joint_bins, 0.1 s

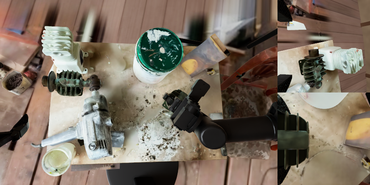R joints -65 -27 106 -113 -128 -42 -88, 377 -66 79, 28 -19 -94, -57 -82 0, 88. L joints -25 127 -72 -119 92 -8 -14, 330 535 255, 66 -15 -74, -21 -98 0, 105. Camera 288 199 859, 17 -12 -98, -1 -99 12

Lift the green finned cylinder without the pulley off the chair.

128 128 129 129 128 128 129 113 128 128 128 128 128 128 128 254
